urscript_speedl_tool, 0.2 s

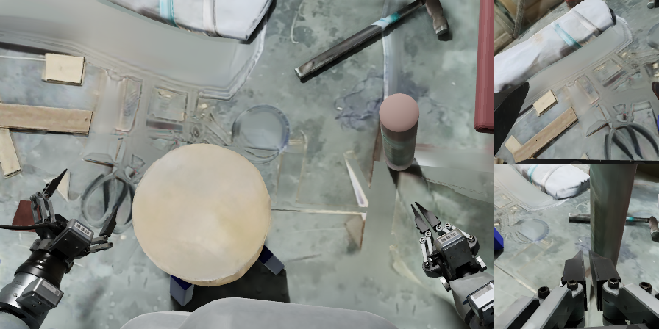R 274 1183 151, -35 51 78, 85 -17 49, 7. L -252 1188 185, 32 44 84, 73 45 -51, 101. Camera 1441, 0 98 19, 100 0 0

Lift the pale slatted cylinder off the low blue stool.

speedl(in_tool([0.066, -0.124, 0.020, 0.30, 0.12, -0.45]), a=5) # right
rq_move(255) # right
speedl(in_tool([0.029, 0.058, -0.055, 0.06, 0.19, 0.65]), a=5) # left
rq_move(0) # left
